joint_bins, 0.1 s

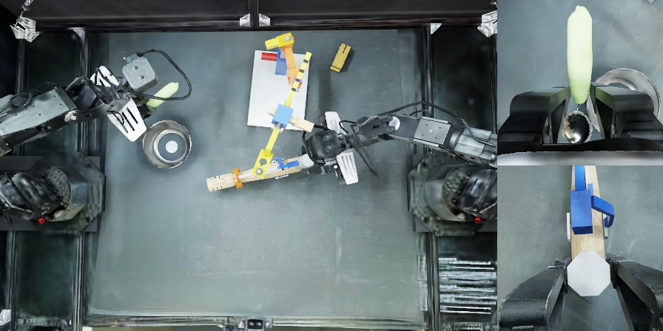R joints -29 -7 50 75 34 -102, 68 -109 100, -23 70 -68, 97 24 -7, 28. L joints 39 -21 44 -3 41 6, 190 227 132, 24 -35 -91, -82 -57 0, 17. Camera 1 -7 855, 8 2 -100, 0 -100 -2

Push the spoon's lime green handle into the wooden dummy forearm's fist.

128 128 128 128 128 128 0 120 118 133 127 129 126 0
